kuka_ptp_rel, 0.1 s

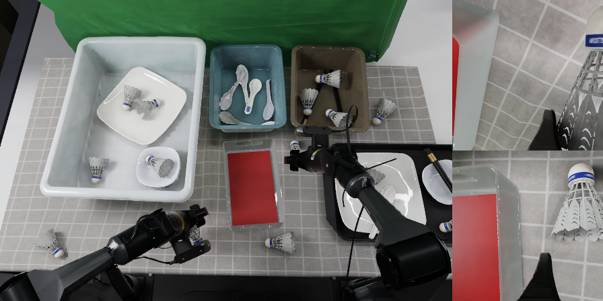R joints 17 92 -56 9 36 10, 342 -169 87, 35 20 -92, 5 -98 -20, 57. L joints -52 69 -38 11 47 100, 168 139 88, 26 -12 -96, -37 90 -22, 60. Camera -16 -5 1016, 38 5 -92, 2 -100 -4

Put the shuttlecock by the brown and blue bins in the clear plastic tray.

R: PTP_REL {A1 0.00, A2 0.00, A3 0.00, A4 -0.07, A5 0.00, A6 0.05}
R: GRIP(56.2)
L: PTP_REL {A1 0.30, A2 -2.63, A3 -0.83, A4 -0.74, A5 0.43, A6 0.50}
L: GRIP(57.8)
